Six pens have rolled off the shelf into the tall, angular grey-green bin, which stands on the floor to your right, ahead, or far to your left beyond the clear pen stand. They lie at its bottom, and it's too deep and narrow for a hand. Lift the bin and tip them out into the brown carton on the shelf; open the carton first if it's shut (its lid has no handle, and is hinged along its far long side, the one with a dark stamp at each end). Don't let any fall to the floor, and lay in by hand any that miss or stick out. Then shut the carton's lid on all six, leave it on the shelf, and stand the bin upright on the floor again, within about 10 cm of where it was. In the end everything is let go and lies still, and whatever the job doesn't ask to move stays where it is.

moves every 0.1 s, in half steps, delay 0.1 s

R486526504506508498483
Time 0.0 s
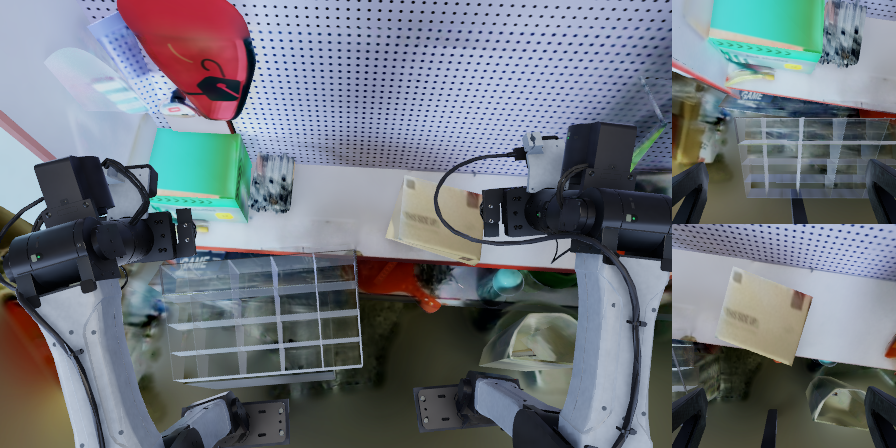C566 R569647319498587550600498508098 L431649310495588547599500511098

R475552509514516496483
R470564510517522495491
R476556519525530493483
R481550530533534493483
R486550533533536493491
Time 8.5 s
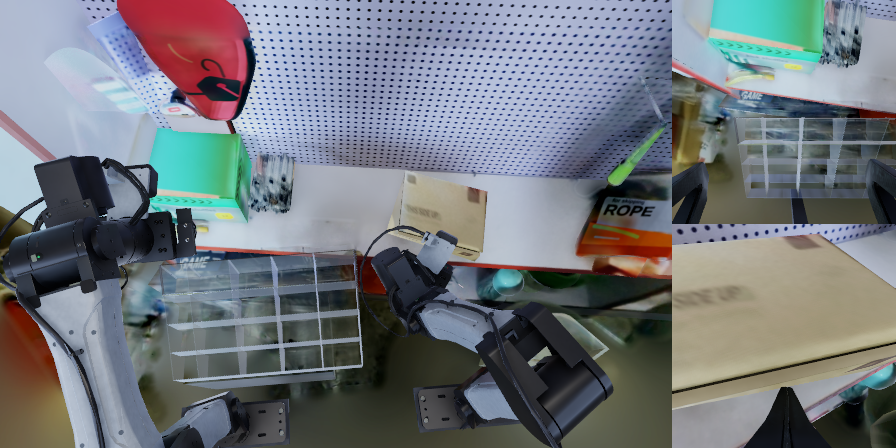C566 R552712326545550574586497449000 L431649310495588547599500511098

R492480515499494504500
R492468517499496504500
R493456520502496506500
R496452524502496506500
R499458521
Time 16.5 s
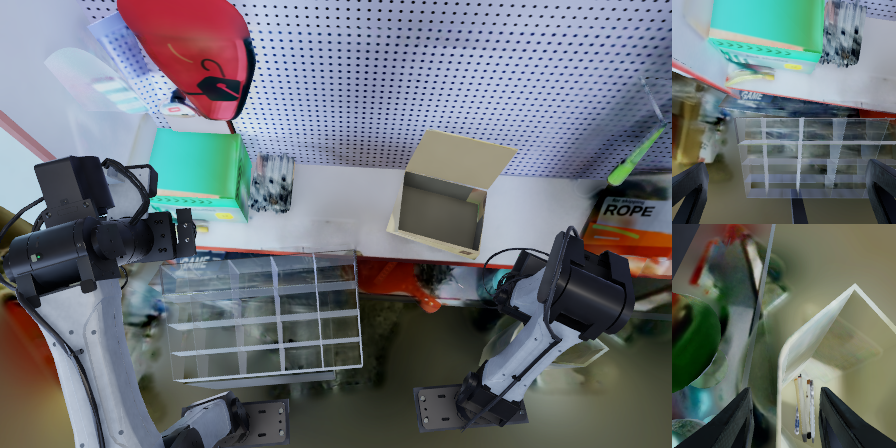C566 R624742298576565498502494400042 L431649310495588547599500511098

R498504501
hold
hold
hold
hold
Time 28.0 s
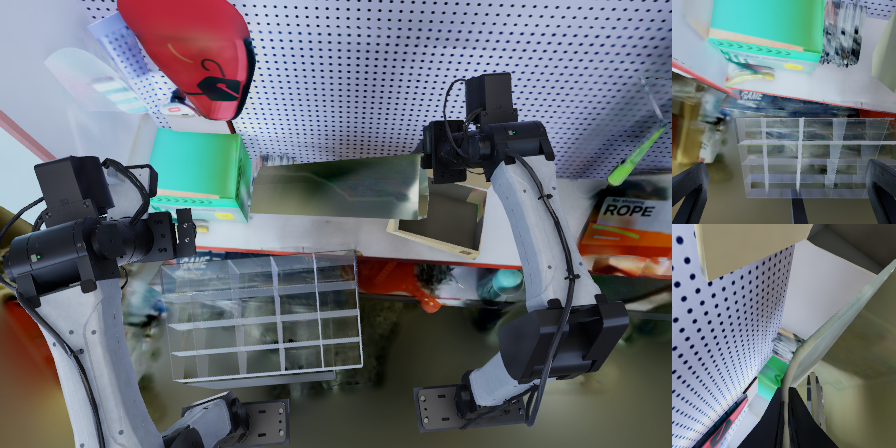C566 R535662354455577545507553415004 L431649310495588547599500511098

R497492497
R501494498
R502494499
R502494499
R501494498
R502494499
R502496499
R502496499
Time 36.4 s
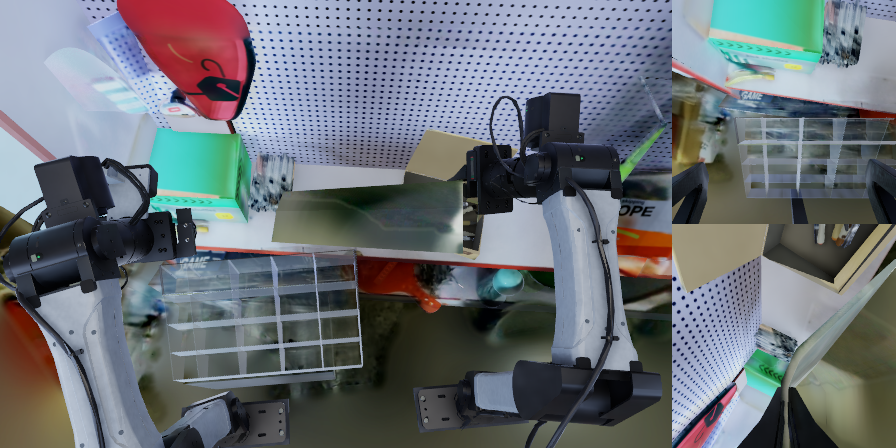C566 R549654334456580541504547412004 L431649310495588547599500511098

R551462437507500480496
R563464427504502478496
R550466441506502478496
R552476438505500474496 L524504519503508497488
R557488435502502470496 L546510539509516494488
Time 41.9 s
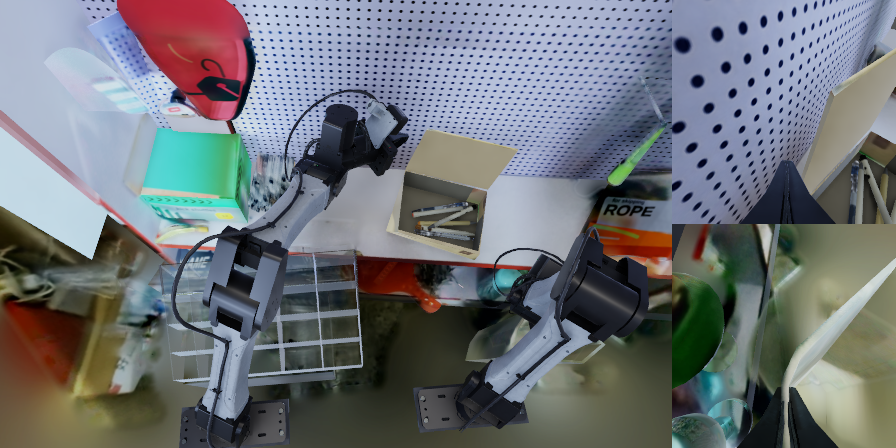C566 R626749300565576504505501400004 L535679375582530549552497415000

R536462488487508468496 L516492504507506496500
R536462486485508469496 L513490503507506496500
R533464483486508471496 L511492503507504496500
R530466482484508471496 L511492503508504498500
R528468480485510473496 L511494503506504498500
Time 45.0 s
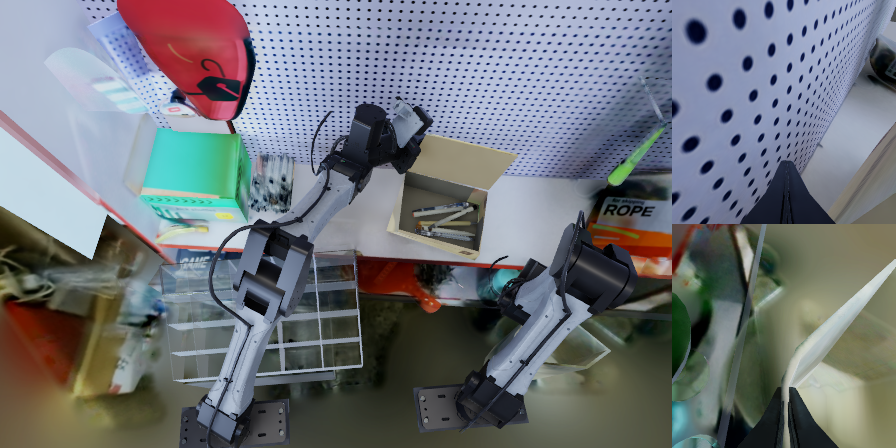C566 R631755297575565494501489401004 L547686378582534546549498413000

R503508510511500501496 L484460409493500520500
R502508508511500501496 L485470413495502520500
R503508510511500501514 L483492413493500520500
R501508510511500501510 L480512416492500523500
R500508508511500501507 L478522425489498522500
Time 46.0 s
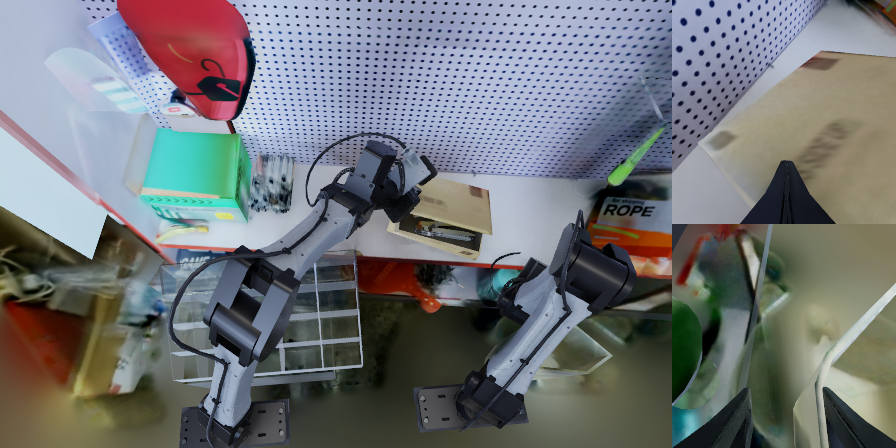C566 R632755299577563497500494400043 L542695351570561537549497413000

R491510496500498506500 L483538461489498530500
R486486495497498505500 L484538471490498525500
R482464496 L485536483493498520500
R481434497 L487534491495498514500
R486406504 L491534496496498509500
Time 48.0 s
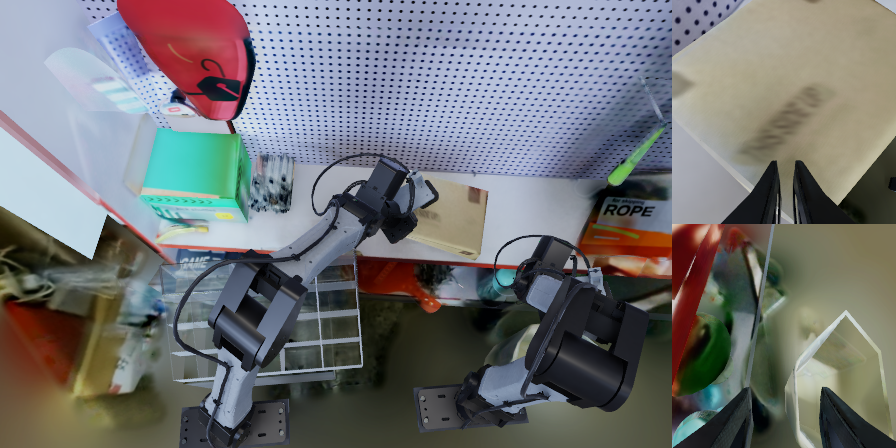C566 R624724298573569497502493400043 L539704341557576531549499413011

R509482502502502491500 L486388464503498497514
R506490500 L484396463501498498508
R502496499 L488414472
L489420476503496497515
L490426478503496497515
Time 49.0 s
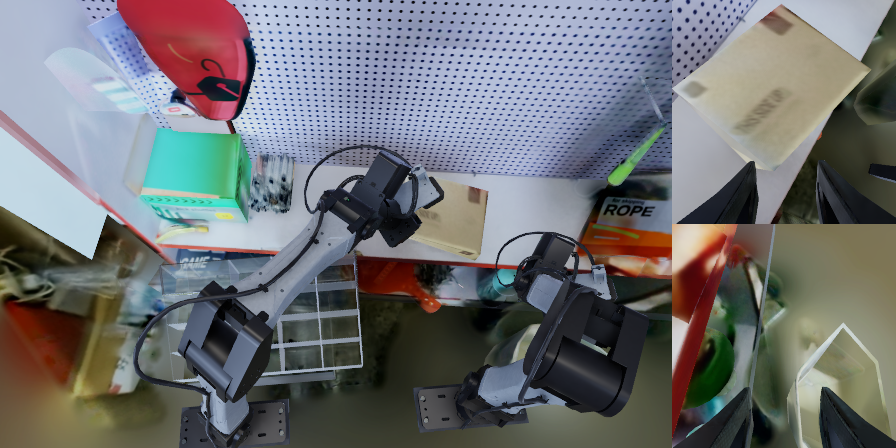C566 R626721299576565497500494400043 L536686332556577530548499412038

L494434487505498495500
L495432489504498493500
L494434491506498492500
L496440493506498492500
L497444495506498492500
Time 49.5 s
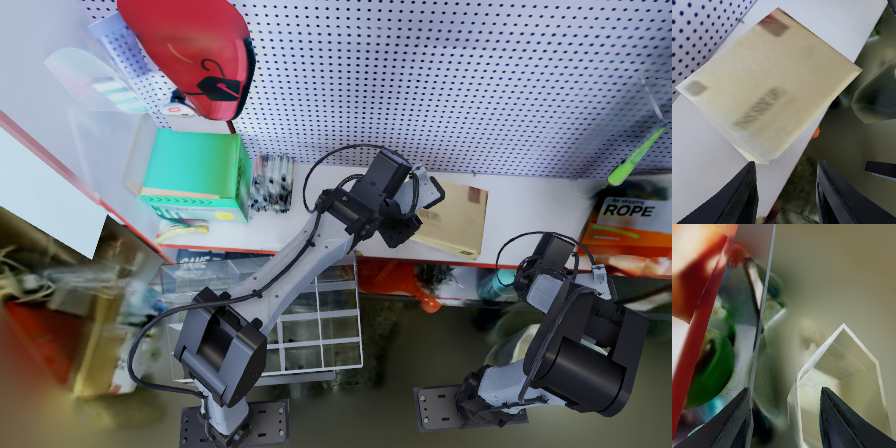C566 R626721299576565497500495400043 L535683331556578530548499412038

L497450495504498493500
L498452494505498495500
L499452496505498495500
L499454498504498493500
L500468500505498495500
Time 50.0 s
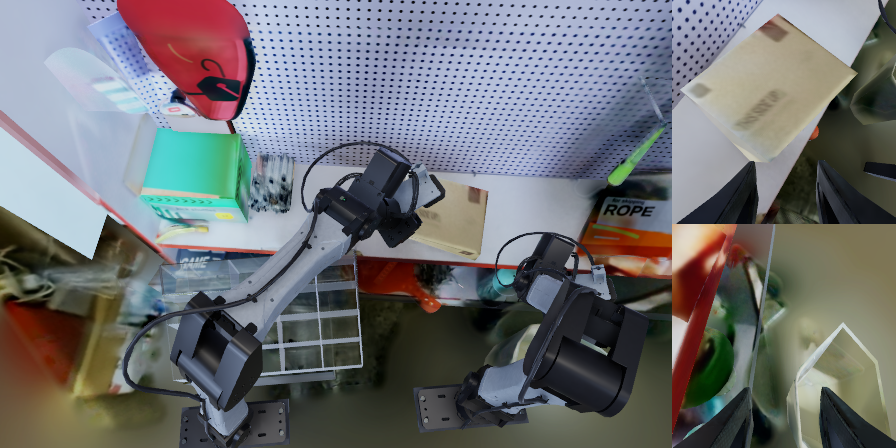C566 R626721298576565497500494400043 L535679330556577531548500413038

L499488498
L500504500
L500510500
L500510500
L500510500
L500508500
L500510500
L500510500
L500508500
L500508500
L500508500
L500508500
L500508500
L501508502
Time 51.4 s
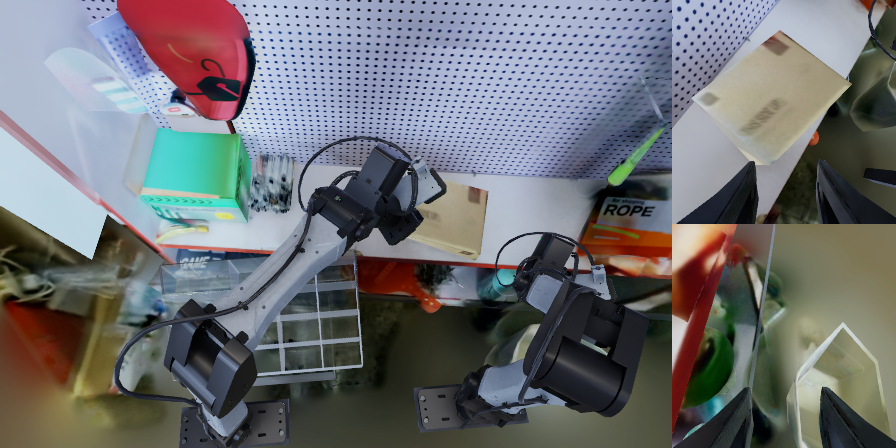C566 R626721298576565497500494400043 L535675330558575533549500413038

L501506502
L501506502
L501504502
L501504502
hold
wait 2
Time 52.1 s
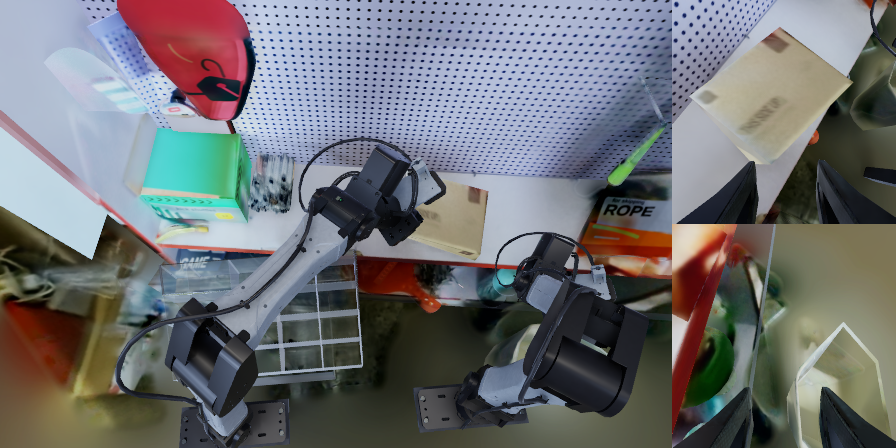C566 R626721298576565497501494400043 L535676330558575532549500413038

done
